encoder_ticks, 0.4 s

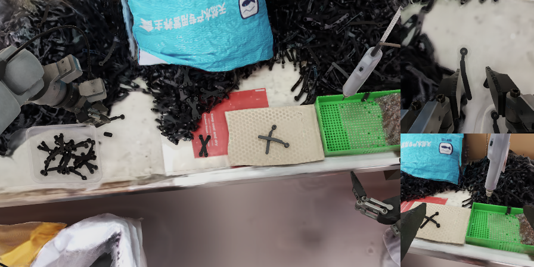R joints -99 62 72 132 40 -30 -27, 425 -328 232, 93 27 -26, 28 -96 1, 100. L joints -44 -51 110 -67 -70 13 48, 603 239 59, 13 -37 -92, -94 -34 0, 26. Camera 101 5 1143, 39 1 -92, 1 -100 0
917,2750,2866,3550,2502,1707,1746,100,1543,1464,3301,1285,1253,2194,2595,26

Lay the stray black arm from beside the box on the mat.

917,2750,2866,3550,2502,1707,1746,100,1577,1435,3292,1332,1244,2183,2599,26
